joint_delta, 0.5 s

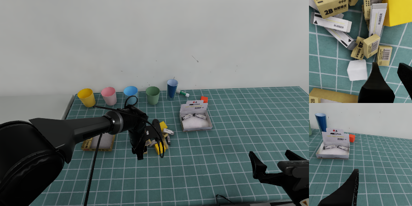R joints -5 1 0 -1 23 -7, 177 -318 177, 93 -10 -35, -5 -99 15, 100. L joints -37 106 -64 3 49 41, 272 98 45, 0 0 -100, -99 -16 0, 38. Camera 25 49 603, 66 -3 -75, -3 -100 1

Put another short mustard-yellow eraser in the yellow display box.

L504523533503441503501
